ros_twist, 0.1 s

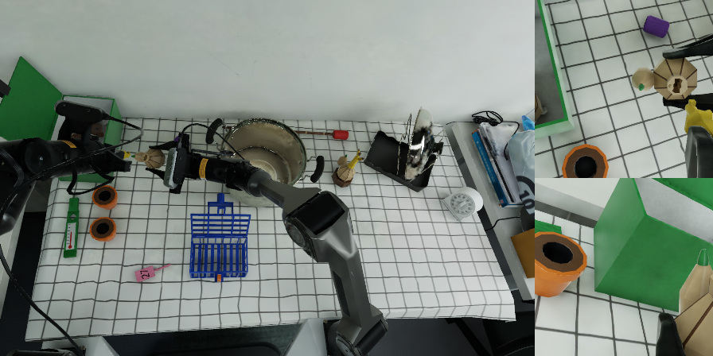R 432 130 120, 35 89 -29, 86 -18 48, 46. L 369 185 245, 51 -32 -80, -36 -92 14, 14. Camera -1 12 864, 44 -19 -88, -10 -98 16

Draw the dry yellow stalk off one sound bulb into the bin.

right_twist: {linear: {x: 0.006, y: -0.012, z: -0.010}, angular: {x: -0.04, y: 0.01, z: -0.04}}
right_gripper: {position: 0.000}
left_twist: {linear: {x: 0.000, y: 0.000, z: 0.000}, angular: {x: 0.00, y: 0.00, z: 0.00}}
left_gripper: {position: 0.000}
